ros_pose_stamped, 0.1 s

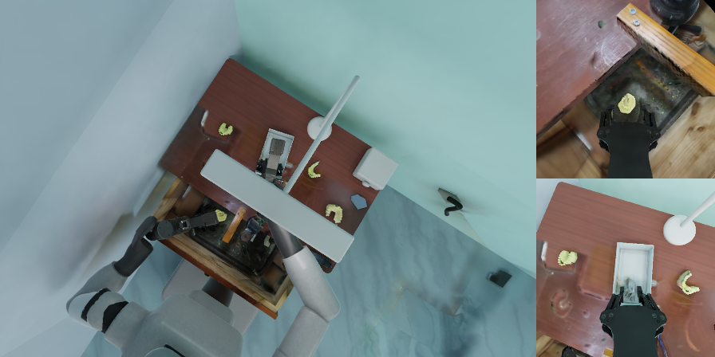R 560 97 66, 46 18 -87, 35 -94 -1, 29. L 273 176 -82, 41 -41 -82, -71 -70 -1, 62. Camera 450 41 1199, 5 3 -100, 54 -84 0
right_pose: {position: {x: 0.5598, y: 0.0967, z: 0.0661}, orientation: {x: -0.952, y: -0.171, z: -0.249, w: 0.049}}
right_gripper: {position: 0.0291}
left_pose: {position: {x: 0.2726, y: 0.1762, z: -0.0824}, orientation: {x: 0.879, y: -0.369, z: 0.280, w: 0.115}}
left_gripper: {position: 0.0625}

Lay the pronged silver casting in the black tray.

right_pose: {position: {x: 0.5598, y: 0.0961, z: 0.0642}, orientation: {x: -0.952, y: -0.172, z: -0.249, w: 0.048}}
right_gripper: {position: 0.0279}
left_pose: {position: {x: 0.2727, y: 0.1761, z: -0.0823}, orientation: {x: 0.878, y: -0.369, z: 0.281, w: 0.114}}
left_gripper: {position: 0.0619}
